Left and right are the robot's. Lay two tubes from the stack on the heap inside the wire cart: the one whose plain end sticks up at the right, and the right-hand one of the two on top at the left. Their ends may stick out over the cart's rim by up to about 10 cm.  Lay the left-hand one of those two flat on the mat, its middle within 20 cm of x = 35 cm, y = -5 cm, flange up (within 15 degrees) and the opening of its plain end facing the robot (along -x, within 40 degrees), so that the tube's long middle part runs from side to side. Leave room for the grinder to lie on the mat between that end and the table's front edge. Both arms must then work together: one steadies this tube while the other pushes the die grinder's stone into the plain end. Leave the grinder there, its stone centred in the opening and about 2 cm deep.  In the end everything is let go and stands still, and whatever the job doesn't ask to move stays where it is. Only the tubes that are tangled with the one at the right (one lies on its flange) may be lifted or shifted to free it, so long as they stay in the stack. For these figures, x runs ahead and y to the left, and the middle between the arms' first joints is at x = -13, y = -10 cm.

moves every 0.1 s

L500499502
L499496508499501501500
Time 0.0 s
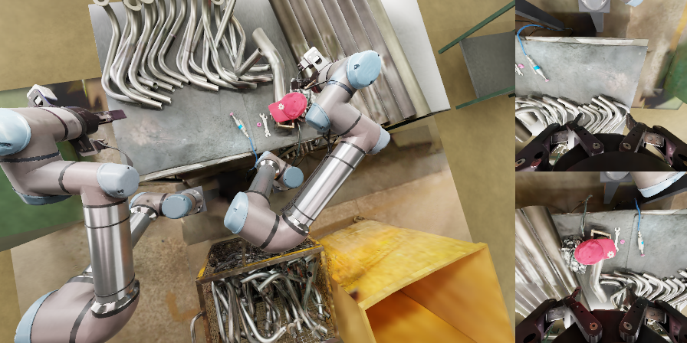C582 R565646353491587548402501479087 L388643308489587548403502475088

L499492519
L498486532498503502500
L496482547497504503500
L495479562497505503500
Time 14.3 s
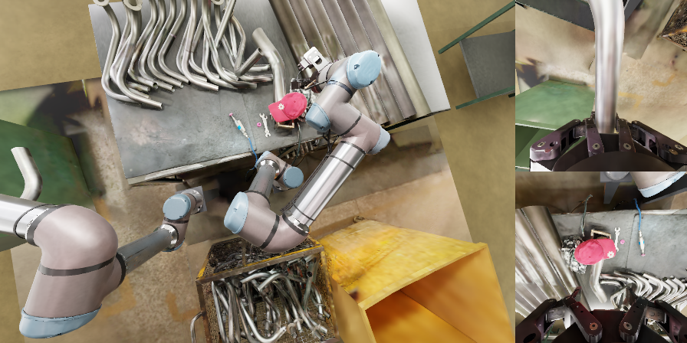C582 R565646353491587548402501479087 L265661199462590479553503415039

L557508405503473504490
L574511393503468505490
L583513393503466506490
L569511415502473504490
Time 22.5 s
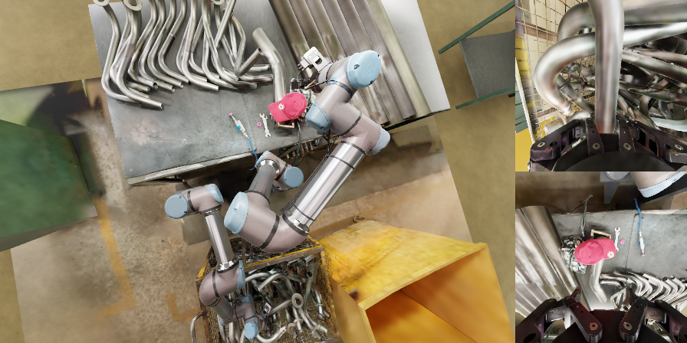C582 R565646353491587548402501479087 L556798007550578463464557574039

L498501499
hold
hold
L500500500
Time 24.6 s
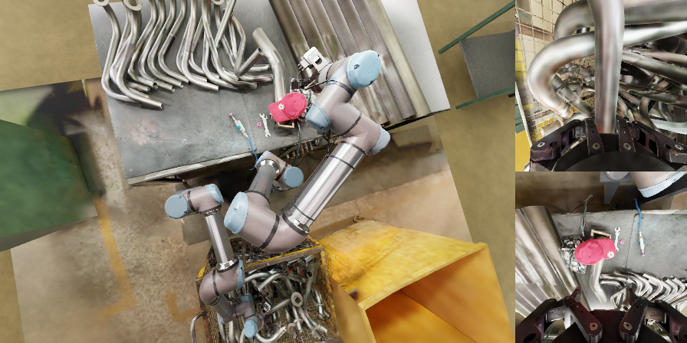C582 R565646353491587548402501479087 L556800006550578463464558573039

L501504501
L501504501
L501504501
L501504501
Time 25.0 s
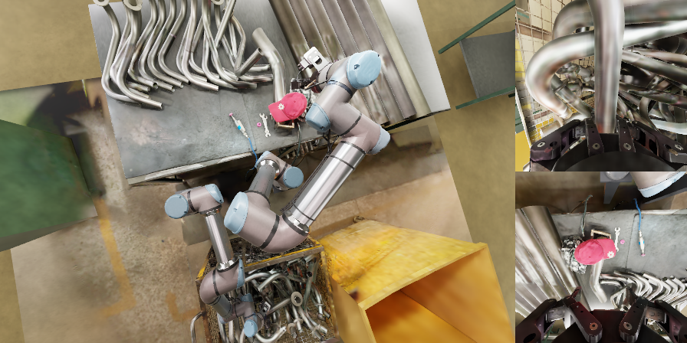C582 R565646353491587548402501479087 L556801006550578463464558573039

L500505501
L500504501
L500504501
L500505501
L500505501
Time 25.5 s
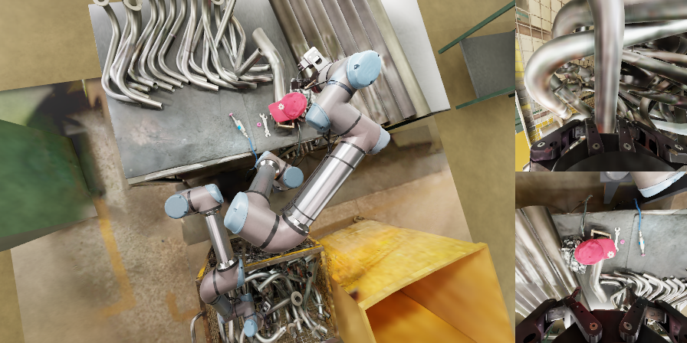C582 R565646353491587548402501479087 L556801006550578462464558573039

L500506501
L500506502
L500506502
L500507502
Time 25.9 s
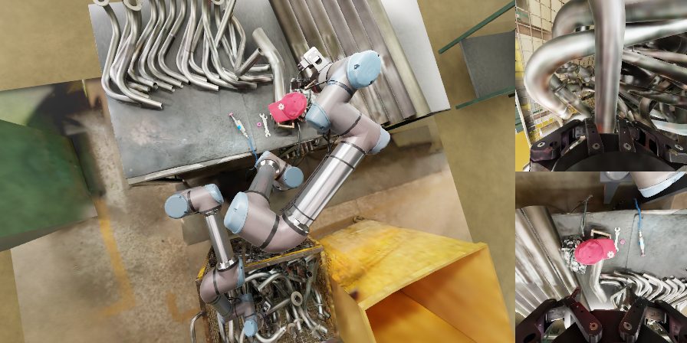C582 R565646353491587548402501479087 L556802006550578462464558573039

L500500500
L500500500500500500490
hold
hold
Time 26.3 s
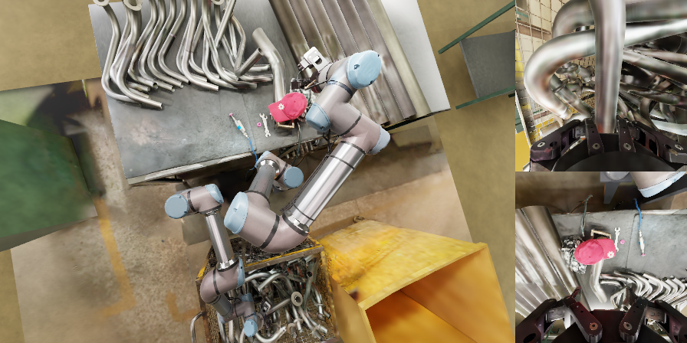C582 R565646353491587548402501479087 L556802006550578462464558573039

L500500500500500500519
L500500501500500500519
L499499501500500500519
L499499501500500500519
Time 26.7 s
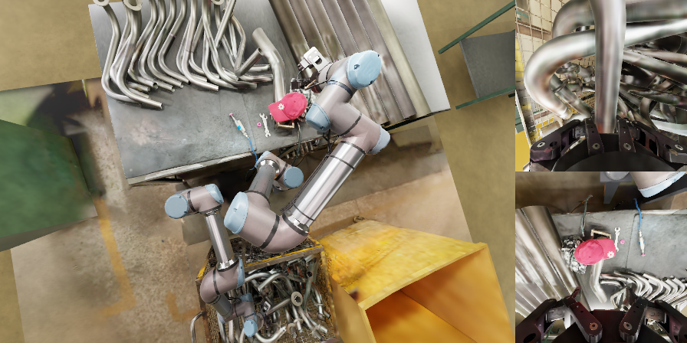C582 R565646353491587548402501479087 L556801006550578462464559573048

L497495503500500500519
L494493505
L489487509
L485480512
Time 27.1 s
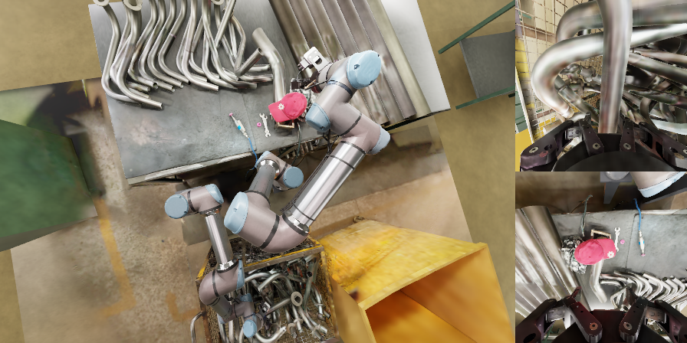C582 R565646353491587548402501479087 L555799007550577462465559573058

L483463514
L481447515
L485433512501500500489
L490424509501500500489
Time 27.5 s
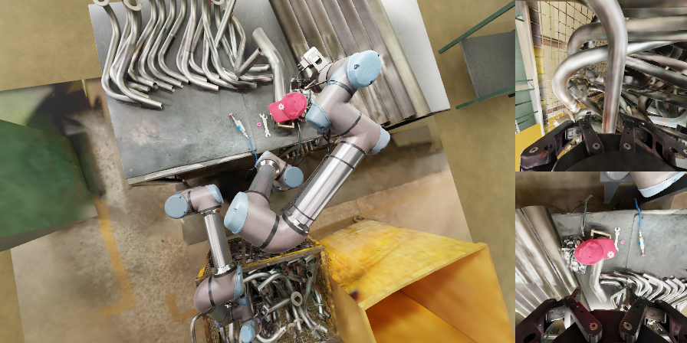C582 R565646353491587548402501479087 L551787009550577462465559573058

L494420507501500500489
L497418505
L498438504
L499459503
